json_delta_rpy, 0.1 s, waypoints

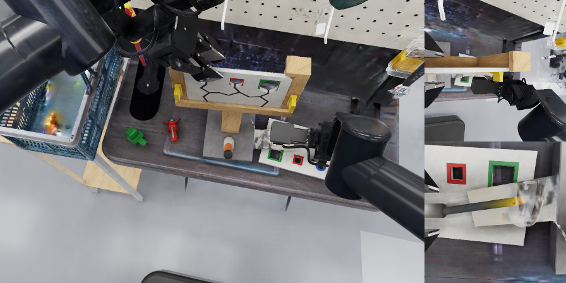R 558 -147 40, 31 1 -95, 95 3 31, 44. L 543 109 337, 7 -63 -77, -99 -11 0, 30. Camera 231 46 857, 32 7 -94, 21 -98 0

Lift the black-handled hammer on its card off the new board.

{"right": {"position": {"x": 3.1, "y": 0.5, "z": -14.1}, "rotation": {"roll": 0.0, "pitch": 0.2, "yaw": -0.1}, "grip": 0.42}, "left": {"position": {"x": 0.4, "y": -1.8, "z": -12.1}, "rotation": {"roll": -0.1, "pitch": 0.9, "yaw": 1.1}}}
